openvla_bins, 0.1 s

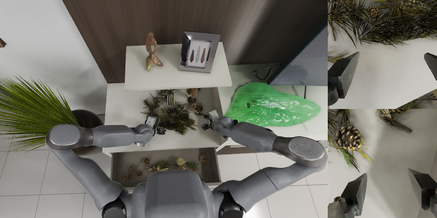R 283 103 1216, -8 6 99, 89 -45 10, 56. L -39 119 1182, 22 -2 98, 92 33 -20, 81. Camera 1258, -1 -40 -91

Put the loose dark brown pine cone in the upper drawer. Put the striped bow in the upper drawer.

125 109 134 128 124 125 165 136 111 135 130 126 120 234
